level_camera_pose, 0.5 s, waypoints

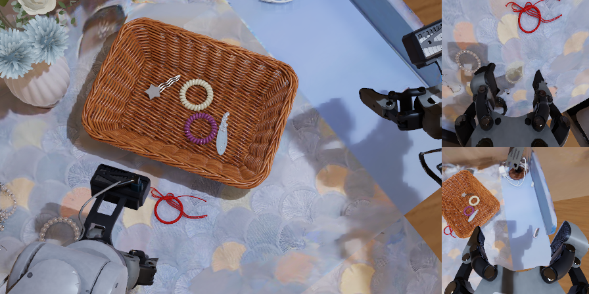R 229 706 316, -37 55 75, 90 0 44, 121. L -129 851 102, 8 97 25, 96 -1 -28, 65. Camera 916, 0 96 29, 100 0 0
R557677329463555575590500544121 L468713275508597525596499472065

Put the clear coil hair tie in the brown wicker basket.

L465718267508598521596499471065
